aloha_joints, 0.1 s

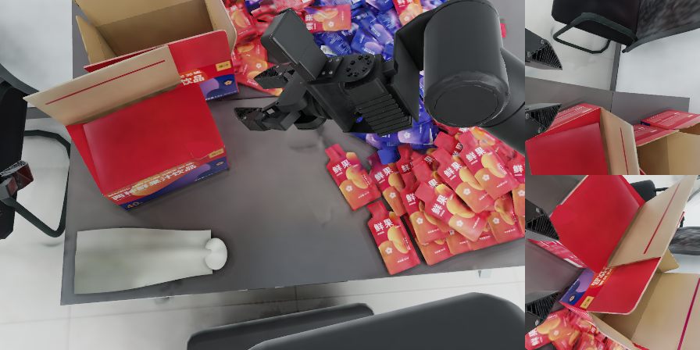R joints -51 -36 47 -117 -81 68 -23, 476 22 225, 43 56 -71, 80 -60 0, 59. L joints -33 113 -45 -137 125 22 35, 385 392 247, 57 4 -82, 8 -100 0, 42. Camera 150 49 833, 30 -4 -95, -13 -99 0
[-0.582, 1.964, -0.790, -2.386, 2.174, 0.392, 0.616, 0.39, -0.896, -0.634, 0.820, -2.035, -1.419, 1.189, -0.395, 0.54]

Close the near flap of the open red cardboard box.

done
